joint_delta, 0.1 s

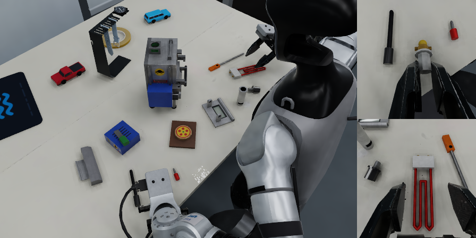R joints -15 -72 19 40 40 -21 76, 239 -297 49, 35 65 -67, 89 -46 1, 54. L joints 48 49 33 -32 -30 22 -41, 143 251 40, 56 -39 -73, -57 -82 0, 14. Camera -78 437 711, 40 -46 -79, -75 -66 0

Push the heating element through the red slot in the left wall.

R500500500500500500500501 L435535472472466576542486
